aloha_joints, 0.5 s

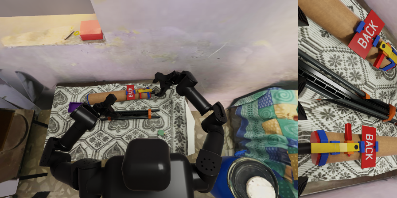R joints -60 -31 61 -73 -13 23 70, 543 -59 90, -4 64 -77, 100 5 0, 94. L joints -21 54 -21 -132 36 80 -29, 411 194 85, 30 -42 -86, -81 -59 1, 89. Camera 72 -13 1153, 35 -1 -94, -4 -100 -1
[-0.374, 0.948, -0.372, -2.298, 0.623, 1.388, -0.508, 0.94, -1.053, -0.538, 1.059, -1.274, -0.231, 0.403, 1.224, 1.00]

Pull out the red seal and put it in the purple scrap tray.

[-0.546, 0.652, -0.399, -1.995, 1.748, 1.491, 0.787, 0.45, -1.053, -0.535, 1.060, -1.265, -0.230, 0.398, 1.224, 1.00]
